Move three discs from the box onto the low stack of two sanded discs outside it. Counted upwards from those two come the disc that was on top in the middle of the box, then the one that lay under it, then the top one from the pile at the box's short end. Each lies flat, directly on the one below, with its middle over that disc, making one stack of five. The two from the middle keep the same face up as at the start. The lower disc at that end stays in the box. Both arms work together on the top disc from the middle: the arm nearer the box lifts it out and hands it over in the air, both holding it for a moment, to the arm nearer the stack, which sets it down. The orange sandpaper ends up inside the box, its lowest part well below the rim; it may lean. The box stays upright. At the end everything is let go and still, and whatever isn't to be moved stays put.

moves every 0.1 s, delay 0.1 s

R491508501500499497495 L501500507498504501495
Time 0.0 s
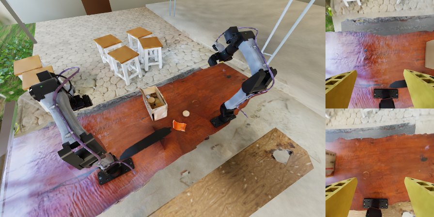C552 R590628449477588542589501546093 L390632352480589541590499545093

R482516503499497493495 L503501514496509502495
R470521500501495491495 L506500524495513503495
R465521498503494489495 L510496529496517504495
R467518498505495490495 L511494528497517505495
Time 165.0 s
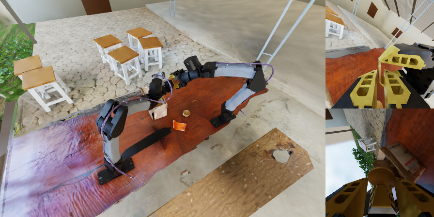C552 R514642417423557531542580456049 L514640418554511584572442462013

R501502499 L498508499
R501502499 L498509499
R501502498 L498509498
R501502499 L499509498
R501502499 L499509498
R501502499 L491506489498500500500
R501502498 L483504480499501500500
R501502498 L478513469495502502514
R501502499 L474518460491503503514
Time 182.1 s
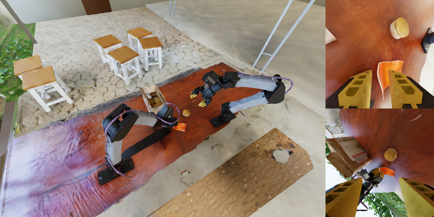C552 R555665394441581505574556464071 L521700373555575536583450476030

R503509497499499497500 L497499499
R502509498499499497500 L496499498
R503509498499500497500 L496499499
R503509499499500497500 L496499499
R503509499499500497500 L496499499
R503509499499500497500 L496499499
R503509499499500497500 L497499498
R503509499499500497500 L497499498
R503509499499500497500 L497499498
R503509499499500497500 L497499499
R503508499 L497499499
R502506499 L497499498
R501503499 L497499498
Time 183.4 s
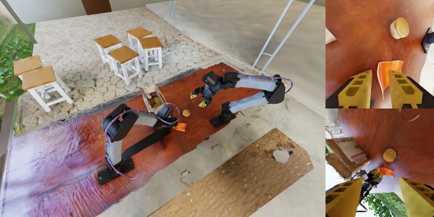C552 R555667394442582505575555464071 L521700373555575536583450476030

R501502499 L497499498
L498499498
L498499497
L499498498
L498498498
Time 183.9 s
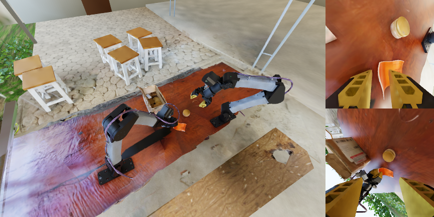C552 R555667393443582505575555463071 L521701372555575536583450476030

L498498499
L499498498
L499497499
L499497499
L499497499
L500497499
L500497499
L499497499
L499497499500500499495
L499497499500500499495
L499497499500500499495
L500497499500500499495
L500496499500500499495
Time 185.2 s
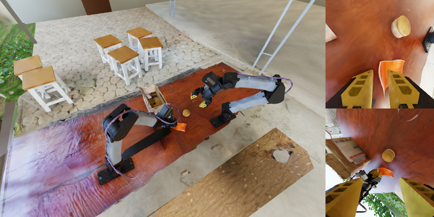C552 R555667393443582505575555463071 L520701372555575536584450476024

L500496499500500499495
L500496499500500499495
L500496499500500499495
L500496499500500499495
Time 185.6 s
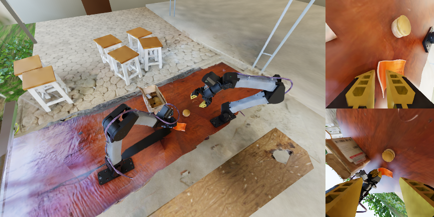C552 R555667393443582505575555463071 L520701372555576536584451476017

L500496499500500499495
L501497499500500499495
L500499499500500500495
L500501499500500500495
